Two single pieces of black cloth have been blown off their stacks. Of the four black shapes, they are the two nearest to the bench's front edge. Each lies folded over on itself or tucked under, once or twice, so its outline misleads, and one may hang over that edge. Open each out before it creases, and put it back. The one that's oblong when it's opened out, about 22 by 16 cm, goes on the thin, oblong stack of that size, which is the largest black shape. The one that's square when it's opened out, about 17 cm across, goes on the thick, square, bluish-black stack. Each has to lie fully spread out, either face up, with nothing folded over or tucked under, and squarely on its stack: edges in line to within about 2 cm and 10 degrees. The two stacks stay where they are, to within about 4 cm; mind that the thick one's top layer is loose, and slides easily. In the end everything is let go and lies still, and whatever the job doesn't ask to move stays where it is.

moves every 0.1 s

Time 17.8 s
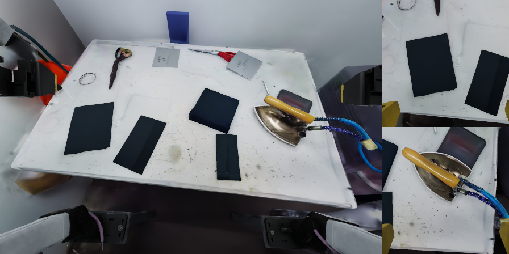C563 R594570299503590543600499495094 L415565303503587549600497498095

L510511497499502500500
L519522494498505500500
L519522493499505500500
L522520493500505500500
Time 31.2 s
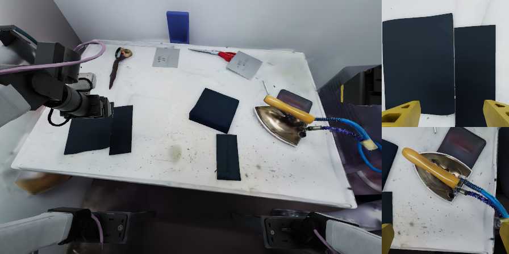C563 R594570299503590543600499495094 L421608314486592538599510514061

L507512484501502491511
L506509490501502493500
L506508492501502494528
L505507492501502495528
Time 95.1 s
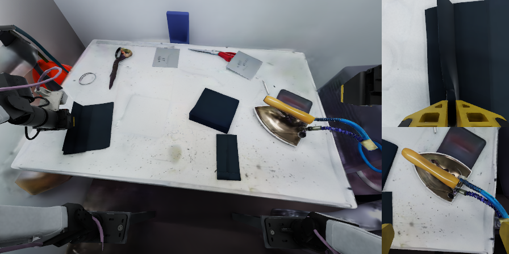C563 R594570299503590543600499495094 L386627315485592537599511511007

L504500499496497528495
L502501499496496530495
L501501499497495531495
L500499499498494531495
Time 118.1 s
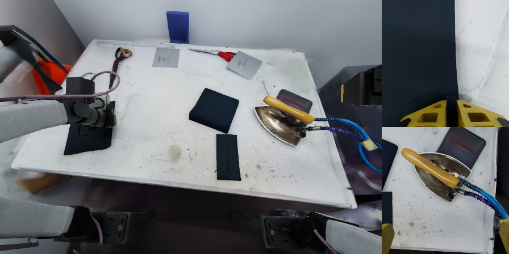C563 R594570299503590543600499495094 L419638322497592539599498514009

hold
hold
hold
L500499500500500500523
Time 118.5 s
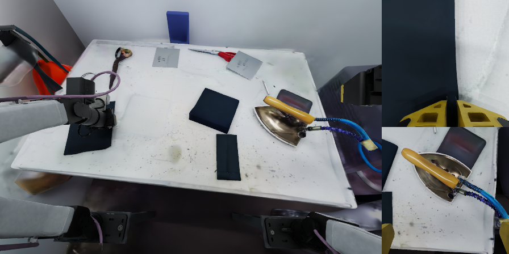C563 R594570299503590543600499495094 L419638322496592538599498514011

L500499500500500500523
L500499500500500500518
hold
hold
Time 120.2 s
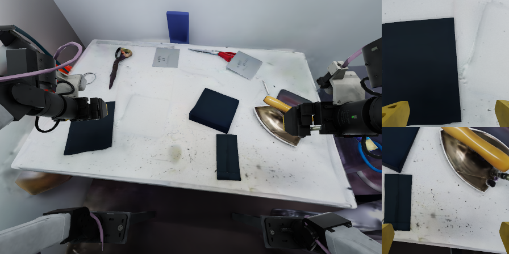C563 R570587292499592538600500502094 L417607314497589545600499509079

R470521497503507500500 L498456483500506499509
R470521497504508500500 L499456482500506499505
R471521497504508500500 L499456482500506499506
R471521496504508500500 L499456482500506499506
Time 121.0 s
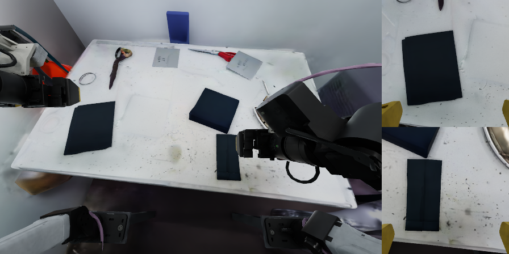C563 R546603285500593538600499501094 L414578307500587550600499502090

R468525497503507500500 L501461484499505498505
R470524498503507500500 L502469486498505498505
R475521499503506500500 L502479489497504498500
R480518500503506500500 L502486491496504498500
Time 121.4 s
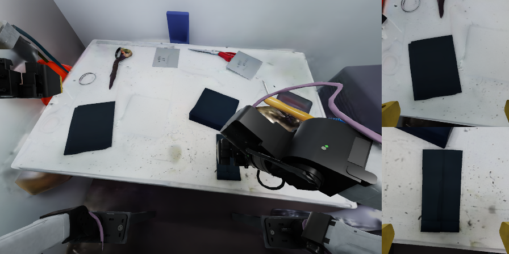C563 R536610283500593537600500500094 L414567304501586551600499500094

R490511501503505499500 L502492494497503498500
R492509501503505499500 L501496496498503498500
R493509501503504498500 L501499498498503498500
R493511500502503497500
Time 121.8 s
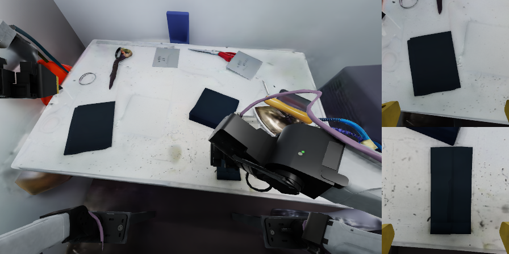C563 R531613282500592538600501498094 L414566302502587549600498499094

R494510500502502497500 L501497501
R496508500502502498500 L501497501
R496507500503502498500 L501497501
R496508500502502497500 L501498501
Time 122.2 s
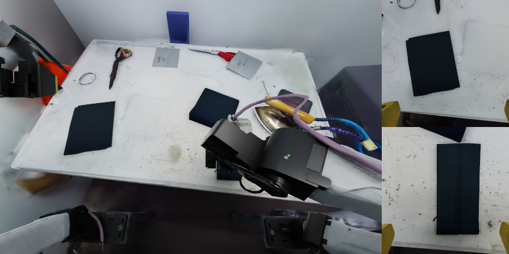C563 R528614282499592538600502497094 L414566303503587548600497498094

R497510500502502497500
R499508501502502497500
R501505501502502497500
R503504501502502497500
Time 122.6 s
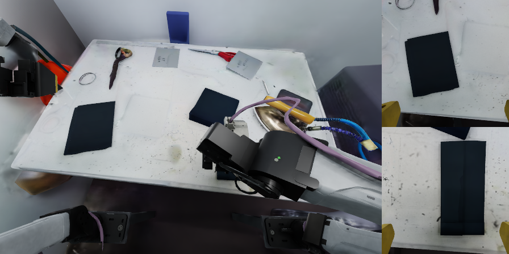C563 R527616282499592538600502497094 L415566303504587548600497497094

R504504501502502496500
R504503501502501496500
R504503501502501496500
R504503501501501497500
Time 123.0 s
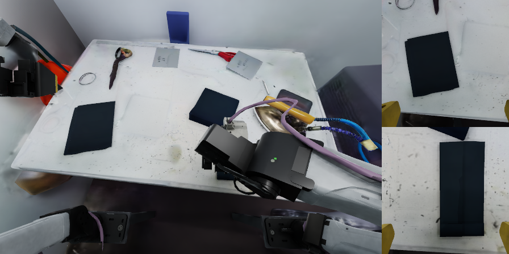C563 R527616282501592539600500496094 L415566303504587548600497497094

R504502501
R504501500
R503501499
R502501499
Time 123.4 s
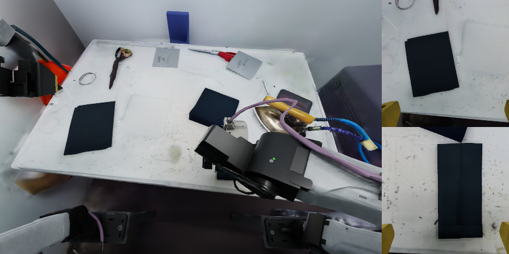C563 R527616282502592540600499496094 L415566303504587548600497497094

R502501499
hold
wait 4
R497513507500500500467
R493526514500501500467
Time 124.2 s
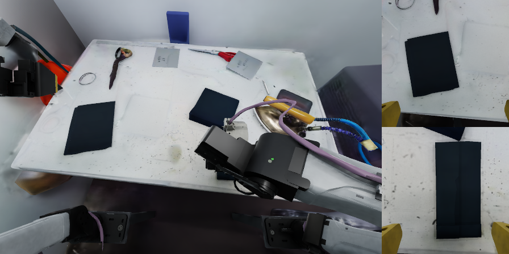C563 R528618282504592539600498495071 L415566303504587548600497497094

R492525514500501501481
R490527516501500502477
R488525516502499504477
R488525515502499504488
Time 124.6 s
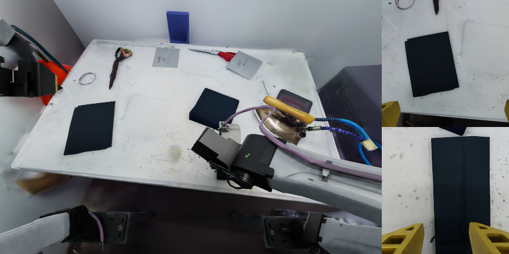C563 R528629285507592538600495493040 L415566303504587548600497497094

R489525511502499503500
R489519509502498504500
R490516507502498504500
R492513507502498504500
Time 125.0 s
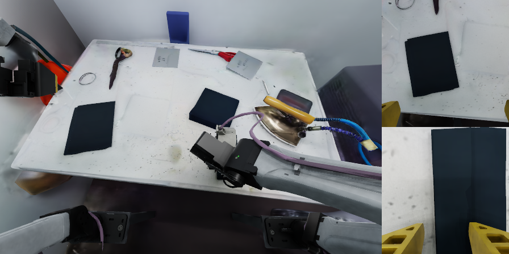C563 R527636286507592539600496493039 L415566303504587548600497497094

R492511506502499504500
R493509506501499503500
R494508505501499503500
R495508504
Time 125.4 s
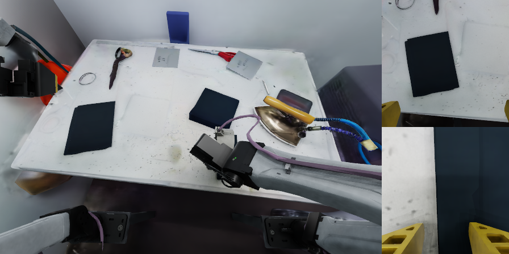C563 R526639287505592539600497493039 L415566303504587548600497497094

R496509503
R495508503
R495505504
R495503503
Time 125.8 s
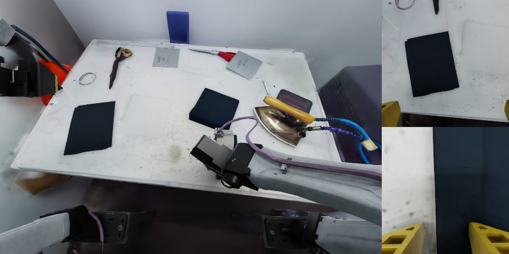C563 R526640287505592540600498493039 L415566303504587548600497497094

R496503503
R496503502
R496503502
R497503502
R497503502
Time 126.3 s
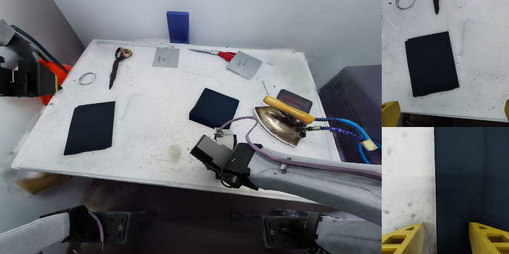C563 R525640288504591541600498493039 L415566303504587548600497497094

R497503501
R498503500
R499503499
R499503499
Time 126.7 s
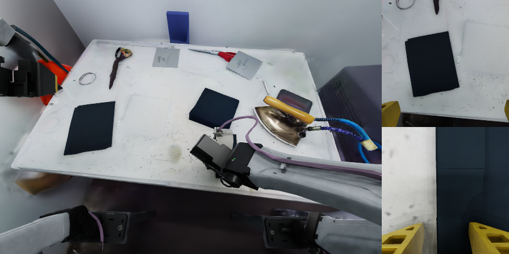C563 R525640288504591541600498494039 L415566303504587548600497497094

R499503499
R499503498
R499503498
R499502498
R499503498
R499503498
R498502498499500500460
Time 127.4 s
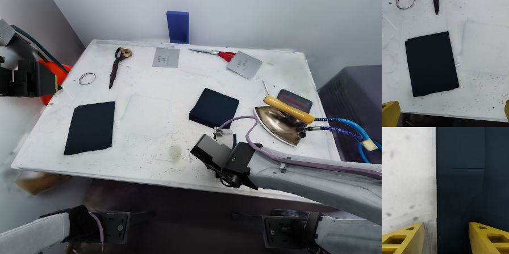C563 R525641288504591541600499494039 L415566303504587548600497497094

R496502498499500500460
R497503497498500500481
R501503495497500498492
R501503495497500498492
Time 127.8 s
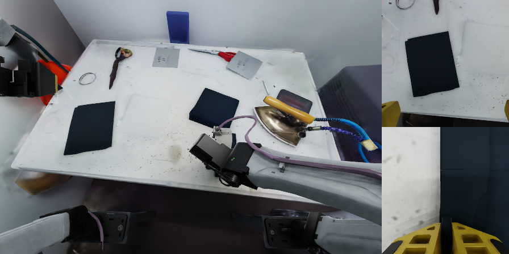C563 R524640289502591542600500494009 L415566303504587548600497497094

R501503494497500498492
R501503494497500499492
R501503494497500499492
R501503495497500499492
R501503494497500498492
R501502495497500498492
R501502495497500498492
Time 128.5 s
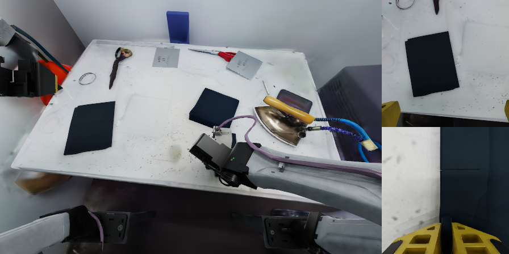C563 R524640289503591542600500494008 L415566303504587548600497497094

R501503495497500499492
R501503494497500499492
R501503494497500499492
R501502495497500499492
R501502495
R505487494
R508472493
R507451492498499499492
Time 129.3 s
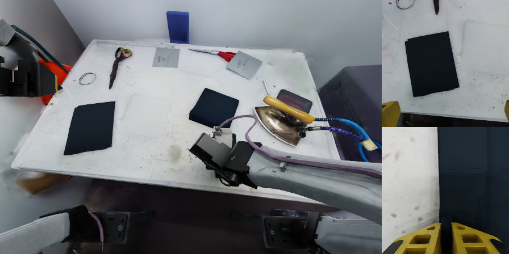C563 R525639288504592539600499494008 L415566303504587548600497497094

R505431492
R496418496502494503492
R493418495502489504492
R495438494500482502492
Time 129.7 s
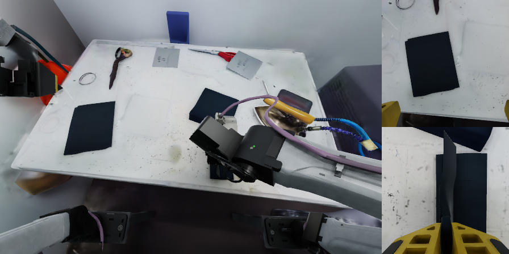C563 R522619289497591540600504499008 L415566303504587548600497497094

R496455495499478501492
R496468497499475500492
R494471501501475501492
R491470504502474503492
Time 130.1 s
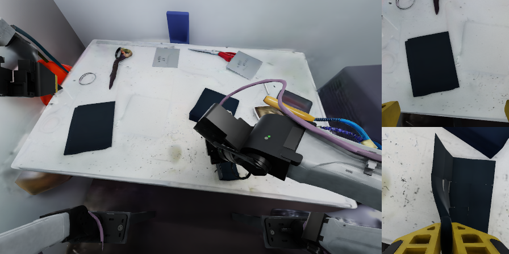C563 R520615288490593534598503521008 L415566303504587548600497497094

R488468506503474505492
R487468508504474506492
R485469509504473507492
R484472509504473507492
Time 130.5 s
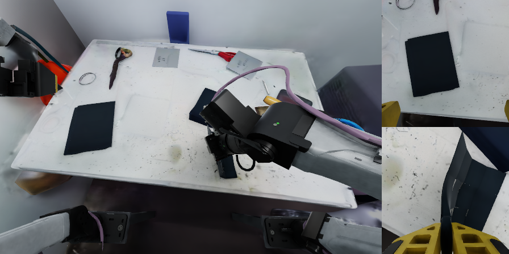C563 R518613290480594528590506543008 L415566303504587548600497497094

R484474510504474507492
R484477510504474506492
R484480510503475505492
R484480510503475505492
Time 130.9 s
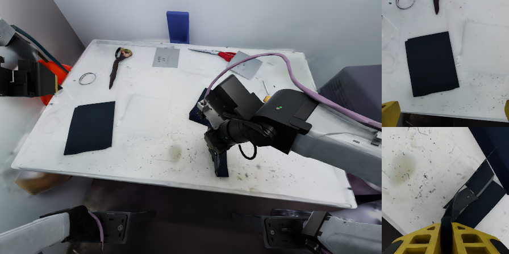C563 R514612293472593522579509561008 L415566303504587548600497497094

R485479510503475505492
R487480509502476505492
R488481508502477505492
R491482504502483504492
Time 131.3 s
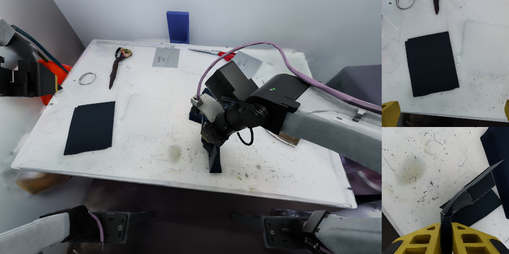C563 R511611298465592516564511576008 L415566303504587548600497497094

R492483502501484503492
R493482502501485503492
R493482504501485503492
R494483504501486503492
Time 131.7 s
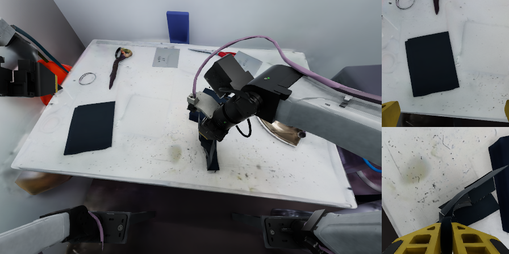C563 R509611299463592510554513583008 L415566303504587548600497497094

R494484503501485503492
R495484502501486503492
R496484500501490503492
R498483498501494502492
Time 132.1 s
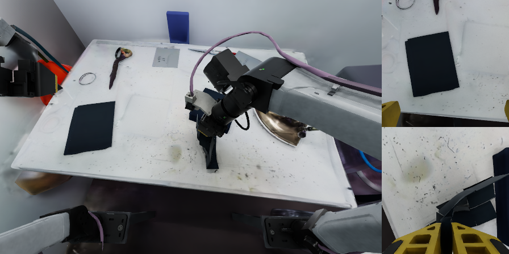C563 R508611301461592505545514588008 L415566303504587548600497497094

R498483496501496502492
R498483497502497502492
R498484498502498502492
R498484498501498502492
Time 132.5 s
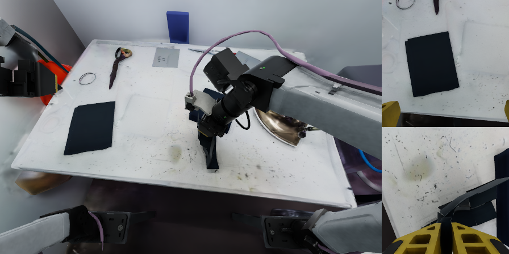C563 R508610301461592505543514589008 L415566303504587548600497497094

R498485498501499502492
R498488498
R500493498
R500495498
